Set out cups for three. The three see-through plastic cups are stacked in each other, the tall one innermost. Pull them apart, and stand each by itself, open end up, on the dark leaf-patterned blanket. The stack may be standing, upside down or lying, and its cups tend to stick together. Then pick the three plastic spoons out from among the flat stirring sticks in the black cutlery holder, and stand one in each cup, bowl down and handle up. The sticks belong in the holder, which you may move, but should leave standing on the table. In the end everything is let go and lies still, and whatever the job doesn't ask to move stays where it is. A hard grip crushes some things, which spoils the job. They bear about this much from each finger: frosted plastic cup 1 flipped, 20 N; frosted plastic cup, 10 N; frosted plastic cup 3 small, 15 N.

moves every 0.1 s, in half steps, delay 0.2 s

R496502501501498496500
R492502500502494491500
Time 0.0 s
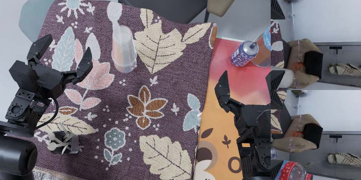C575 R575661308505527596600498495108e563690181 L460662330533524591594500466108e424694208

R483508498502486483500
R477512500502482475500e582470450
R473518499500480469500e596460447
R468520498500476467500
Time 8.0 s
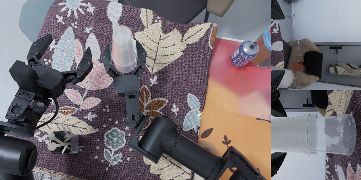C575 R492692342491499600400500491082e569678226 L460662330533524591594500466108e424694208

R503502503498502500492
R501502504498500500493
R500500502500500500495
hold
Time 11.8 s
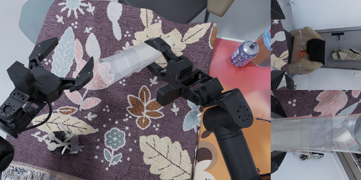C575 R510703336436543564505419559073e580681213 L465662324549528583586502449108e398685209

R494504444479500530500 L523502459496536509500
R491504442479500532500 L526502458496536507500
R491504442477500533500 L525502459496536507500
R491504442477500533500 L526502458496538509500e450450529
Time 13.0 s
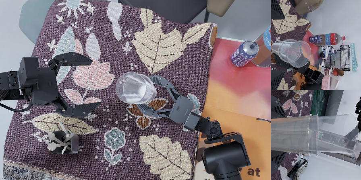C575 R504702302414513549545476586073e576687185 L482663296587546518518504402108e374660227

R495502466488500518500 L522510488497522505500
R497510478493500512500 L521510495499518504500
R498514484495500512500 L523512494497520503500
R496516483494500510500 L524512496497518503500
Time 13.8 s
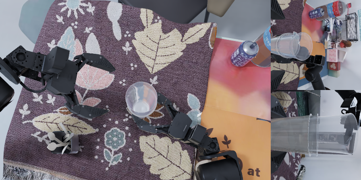C575 R502705291412501548548499588073e573687176 L491668291584552488486501401108e378655244

R498512500 L510504499500506500500
R498508499 L506502499
R498504499
R500508498
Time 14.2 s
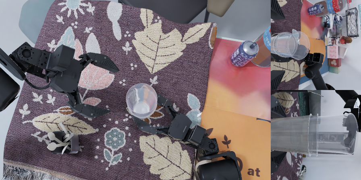C575 R502708291412501548548499588073e573687176 L493669290583553484481501402108e380656246

R500508498
R498506499
R498506499
R500506498
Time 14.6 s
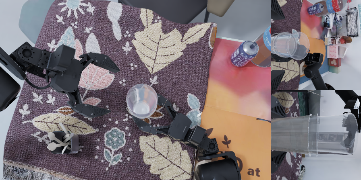C575 R502708291412500548548498588073e572687177 L493669290583553484481500402108e380656247

R500506498
R498506499
R500506498
R500506498
R500506498 L510504499500500500495
R500506498 L518508497500502500495
R500506498 L539520492500502500495
R500506498 L555530490498500500494
R500506498 L562534484498502500494
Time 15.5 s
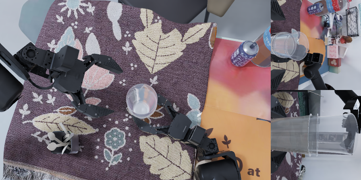C575 R502708291412500548548498588073e572687177 L495670290583553484481500402104e382657248

R500506498 L562534482500502500494
R500506498 L550528485500502500494
R500506498 L540524488500502500494
R500506498 L526514496500500500494
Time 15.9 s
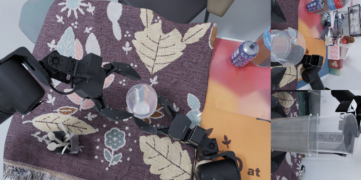C575 R502708291412500548548498588073e572687177 L507677288583553483480500402098e389663251

R500506498 L515508494500500500495
R500506498 L508504498500500500494
R500506498 L505502497500500500494
R500506500 L504500499500500500494
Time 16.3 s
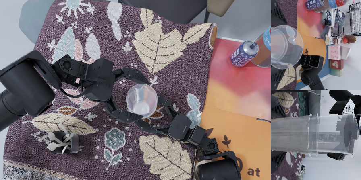C575 R502708291412500548548498588073e572687177 L512680287583553483480500402090e392665252

R500506498 L504500499500500498494
R500506498 L504500499500502498494
R500506498 L502500500500500500494
R500506498 L504500499500500500495
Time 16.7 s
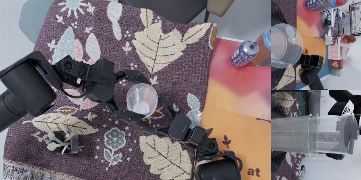C575 R502708291412500548548498588073e572687177 L512681287583553483480500402083e393666252

R500506498 L504498499
R500506498 L502494500
R500506498 L500492500
R500506498 L500470500
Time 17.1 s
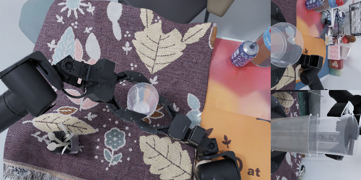C575 R502708291412500548548498588073e572687177 L512680287583553483480500402080e393666252

R500506498 L502448500
R500506498 L502416500
R500506498 L500396502
R500506498 L500384502
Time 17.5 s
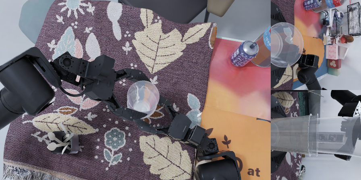C575 R502708291412500548548498588073e572687177 L512674287583553483480498402080e394664255

R500506498 L503382503
R500506498 L503406503
R500506498 L501428504
R500506498 L499462502
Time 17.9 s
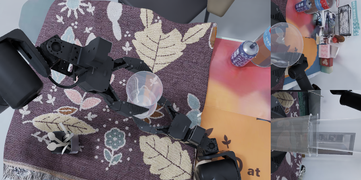C575 R502708291412500548548498588073e572687177 L513650286583553483480499402080e400658264

R500506498 L500482502
R500506498
R500506498
R500506498
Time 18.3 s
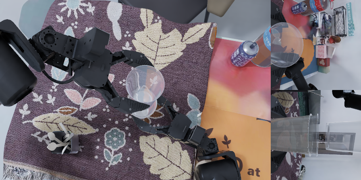C575 R502708291412500548548498588073e572687177 L513645287583553483480500402080e402655268

R500506498
R500506498
R500506498
R500506498
R500506498
R500506498 L503500514
R500506498 L507500527
R500506498 L514504548500496500500
R500506498 L520504563
R500506498 L516504556500496500500
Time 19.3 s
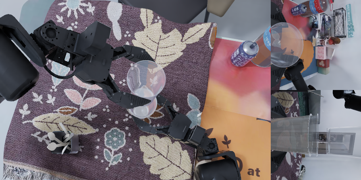C575 R502708291412500548548498588073e572687177 L514645291583553484481500402080e403654269

R500506498 L516518554500494502500
R500506498 L517530558500494502500
R500506498 L517532551
R500506498 L513544542498496500500
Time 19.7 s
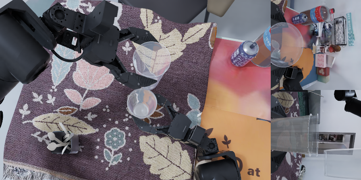C575 R502708291412500548548498588073e572687177 L517647303584553488485501401080e406652271

R500506498 L512558538498494500500
R500506498 L511570536498494500500
R500506498 L507544519
R500506498 L504546516
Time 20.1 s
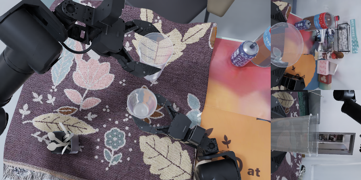C575 R502708291412500548548498588073e572687177 L520656313584553491489501401080e408654271

R500506498 L508558523500496500500
R500506498 L508578525496494501500
R500506498 L505550513
R500506498 L502552508499496502500
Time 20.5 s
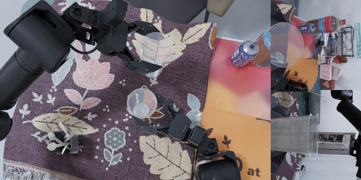C575 R502708291412500548548498588073e572687177 L521666318585553493491501400080e409658270

R500506498 L502562510
R500506498 L503580505498496500500
R500506498 L503552503
R500506498 L500554498
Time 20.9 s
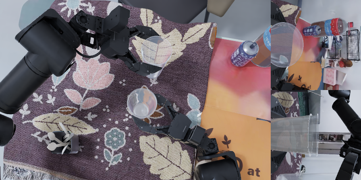C575 R502708291412500548548498588073e572687177 L522678321585553496494501400080e410662267

R500506498 L500562500500496500500
R500506498 L499556496
R500506498 L500536494
R500506498 L501526498
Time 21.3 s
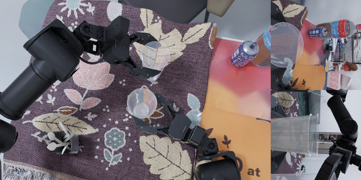C575 R502708291412500548548498588073e572687177 L522687321585553497497500400080e410666264

R500506498 L501524496
R500506498 L501514496
R500506498 L500504500500500500528
R500506498 L500504500500500500528
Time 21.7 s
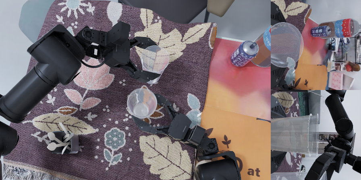C575 R502708291412500548548498588073e572687177 L522692320585553497497500400080e410667262

R500506498 L500502498500500500522
R500506498 L498502499500500502510
R500506498 L487496499
R500506498 L478488502
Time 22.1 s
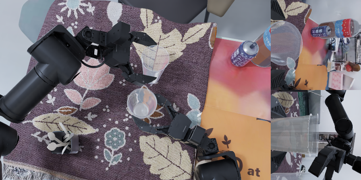C575 R502708291412500548548498588073e572687177 L522692320585553497497499400107e410667262

R500506498 L455472501
R500506498 L436460502
R500506498 L424454495502500500500
R500506498 L423452480502502500500
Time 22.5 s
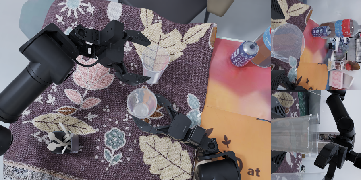C575 R502708291412500548548498588073e572687177 L516688320585553497497499400108e405666261

R500506498 L435462463500506500500
R500506498 L449470453500506500500
R500506498 L458476449500506500500
R500506498 L458476447500506500500
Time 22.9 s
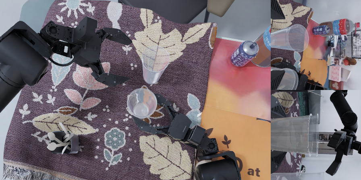C575 R502708291412500548548498588073e572687177 L502680315585553495494500400108e394661257

R500506498 L459478442500506500500
R500506498 L460478440502506501500
R500506498 L474486461
R500506498 L483490465500506500500
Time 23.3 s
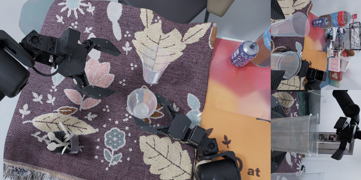C575 R502708291412500548548498588073e572687177 L494675304585553491490500401108e384658250

R500506498 L487494458500508500500e482496478
R500506498 L485494458500506500500
R500506498 L490496469
R500506498 L501504481500504500500
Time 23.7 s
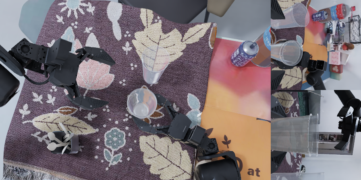C575 R502708291412500548548498588073e572687177 L490673296584553488486500401108e379656246

R500504498 L511508485
R500504498 L515508486
R500506498 L512508489500504500500
R500506498 L512508489
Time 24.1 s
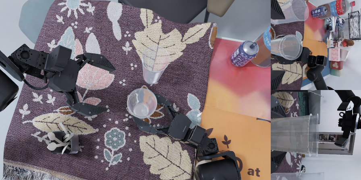C575 R502708291412500548548498588073e572687177 L491674292584553486484500401108e378656244

R500506498 L506504492
R500506498 L507504496
R500506498 L512508497
R500506498 L512506497
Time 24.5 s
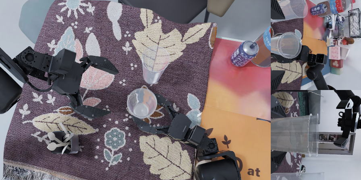C575 R502708291412500548548498588073e572687177 L492675291584553485482500402108e379657244

R500506498 L503502497
R500506498
R500506498
R500506498
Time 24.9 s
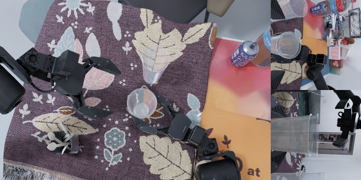C575 R502708291412500548548498588073e572687177 L494676290584553485482500402108e381658245

R500504498
R500506498
R500506498
R500506498
R500506498 L510504499500502500495
R500504498 L518510497500502502495
R500504498 L537522493500502500495
R500506498 L553532491500500500491
R500506498 L561536487498502500491
R500504498 L557534488500502500491
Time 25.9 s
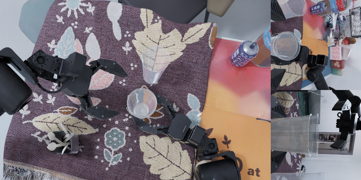C575 R502708291412500548548498588073e572687177 L499679290583553485482501402103e383660246

R500506498 L545528491500500500491
R500506498 L534522489498500500494
R500506498 L519512495
R500506498 L512508497
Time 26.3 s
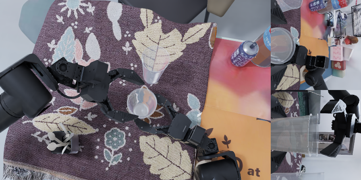C575 R502708291412500548548498588073e572687177 L510685288583553485482501402091e390666248

R500506498 L506504500500500500491
R500504498 L504502499500500500495
R500504498 L502502501500500500491
R500506498 L504502499500500500491
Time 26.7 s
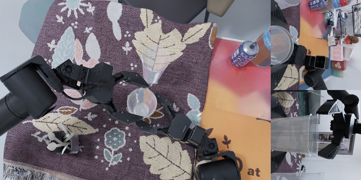C575 R502708291412500548548498588073e572687177 L511686287583553485482501402085e391667249

R500506498 L504504499500500500492
R500504498 L504504501500500500494
R500504498 L504498501500500500495
R500504498 L502494501498500500495
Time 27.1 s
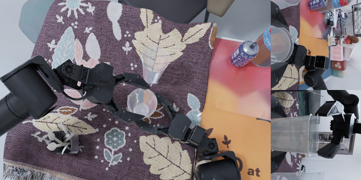C575 R502708291412500548548498588073e572687177 L511686287583553485481501402081e391667249

R499504496 L500472500500500500506
R499504496 L502448500
R500504498 L502416500
R500504498 L502398500
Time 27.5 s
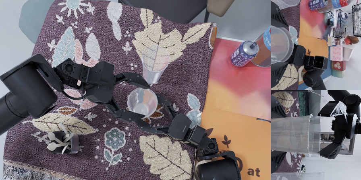C575 R502708291412501548548499588073e572687177 L511682287583553484482500402081e392666252

R500504498 L502384501
R500504498 L502380501
R500504498 L501392504
R500504498 L500406502e534474545
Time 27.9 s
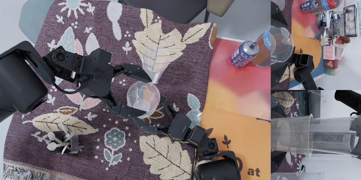C575 R502708291412501548548499588073e572687177 L511664287583554484482499402081e395661258

R500504498 L502440501e524482529
R500504498 L502464500
R500504498 L500486500
R500504498 L502494500
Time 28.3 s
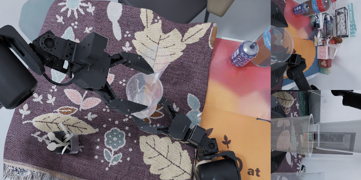C575 R502708291412501548548499588073e572687177 L511648287583553485481501402081e400657265

R500504498
R500504498
R500504498
R500504498
R500504498
R500504498
R501504498498500500536 L488500511500496500500
R501504498498500500536 L476500520500490500500
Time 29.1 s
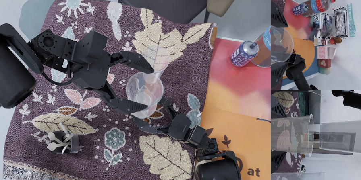C575 R502708291412501548548499588073e572687177 L512647287583553485481501402081e400656266

R502496500500500502529 L457504536498482500500
R502492500502500501512 L446506541498478500500
R502494501 L448506540500478500500
R510496498 L452518537500476500500
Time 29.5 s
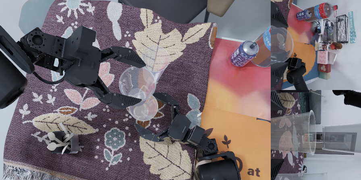C575 R502709290412501548548499588108e573687176 L504648293584553493492500400081e396657262

R516498492 L450532538500474500500e455508452
R518500489e521492493 L451534533500476500500e455506452
R529498484e525488485 L456546530500476502500
R542498477 L467558523500476500500
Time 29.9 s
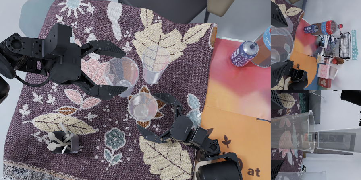C575 R504709290412501548548499588108e574687175 L496651301585553507508500400081e390659255

R549500473 L468566521498476500500
R531502484 L480544509498486500500
R527500485 L483544506498484500500
R532498481 L481556513500478500500
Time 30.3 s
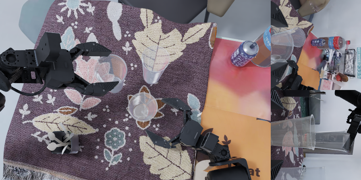C575 R511709286412501548548499588108e578684172 L489662306582553521524500403081e385664244

R542500479 L480572511498476500500e494532436
R527500485 L489546505498486500500
R515502492 L493548498498488500500
R509498494 L495560503502480500500
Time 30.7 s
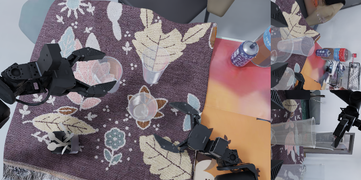C575 R518709282412501548548499588108e581682169 L485674309578554533539500408081e385670233

R509498496 L497570495498480499500
R505500497 L500562492498486499500
L501558496500490500500
L504542491
